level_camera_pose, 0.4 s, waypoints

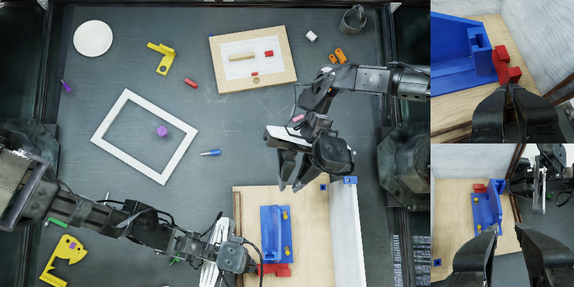R 138 685 59, -24 55 -80, -96 -23 13, 18. L 77 817 -99, 81 50 -30, -25 -16 -95, 0. Camera 857, 0 98 20, 100 0 0
R535671265476555420404477513018 L519704225581550470475484405000

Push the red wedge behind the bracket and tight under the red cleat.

R534671265476555420404477513018 L520704224582549469474484405001
